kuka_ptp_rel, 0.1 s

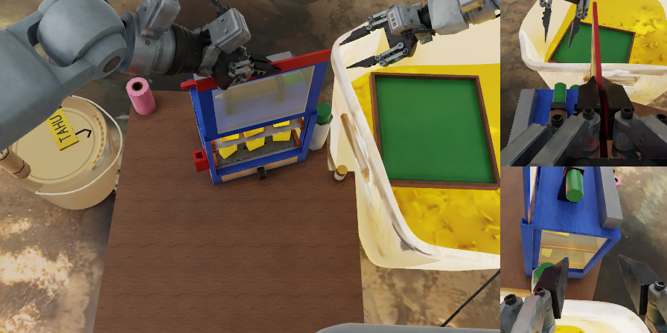R joints -140 -59 85 50 70 30 -70, 627 -88 289, -2 78 -63, 89 29 34, 46. L joints 119 30 -86 -102 -86 19 36, 512 55 396, 26 -80 -54, -95 -31 0, 4. Camera 94 79 969, 40 1 -92, 4 -100 0

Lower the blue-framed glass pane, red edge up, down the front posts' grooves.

R: GRIP(44.9)
L: PTP_REL {A1 0.41, A2 0.04, A3 0.14, A4 -0.08, A5 0.19, A6 -0.54, A7 -0.30}
L: GRIP(0.0)
